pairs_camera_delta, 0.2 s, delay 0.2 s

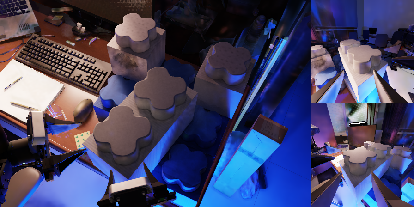R -58 150 617, -23 -78 58, 97 -21 10, 70. L -179 80 661, 95 -23 22, 31 80 -51, 69. Camera 994, -1 -53 -85

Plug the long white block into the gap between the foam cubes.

R: position x=-5 y=-16 z=+23 rotation rx=+0.0 ry=-0.3 rz=+0.5 grip=-1 | L: position x=+25 y=+2 z=+10 rotation rx=-0.1 ry=+2.4 rz=+3.5 grip=-1
